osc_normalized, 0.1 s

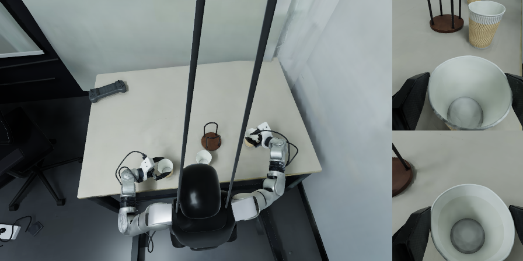R 369 -284 81, 72 42 -55, 49 -87 -3, 72. L 244 143 85, 36 -88 -32, -92 -38 1, 71. Camera -131 16 1049, 49 -2 -87, -8 -100 -2

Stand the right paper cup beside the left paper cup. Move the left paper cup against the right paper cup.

[-0.001, 0.000, 0.048, 0.000, 0.000, 0.000, -0.66, 0.001, 0.001, 0.017, 0.000, 0.000, 0.000, -0.68]
